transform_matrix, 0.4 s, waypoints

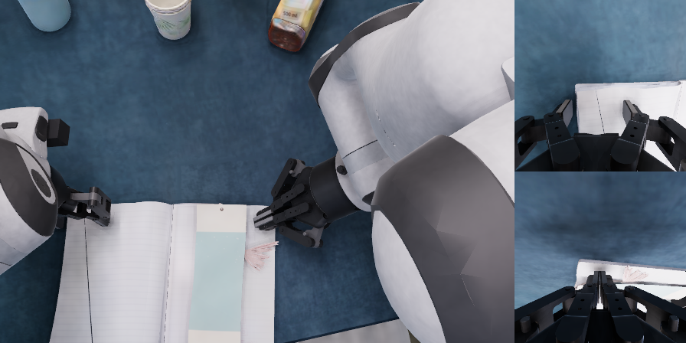R 347 -83 25, 2 71 -70, -100 2 0, 2. L 404 172 22, -4 -21 -98, -22 -95 22, 60. Camera 109 -18 878, 34 -7 -94, -21 -98 0
right matrix: -0.017 -1.000 0.016 0.347 -0.701 0.023 0.713 -0.083 -0.713 0.001 -0.701 0.025; gripper: 0.002
left matrix: 0.975 -0.216 -0.044 0.404 -0.220 -0.952 -0.211 0.172 0.004 0.216 -0.976 0.022; gripper: 0.060

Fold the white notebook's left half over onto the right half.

right matrix: -0.016 -1.000 0.017 0.347 -0.708 0.023 0.706 -0.083 -0.706 -0.001 -0.708 0.019; gripper: 0.000
left matrix: 0.975 -0.217 -0.053 0.402 -0.223 -0.951 -0.213 0.166 -0.004 0.219 -0.976 0.047
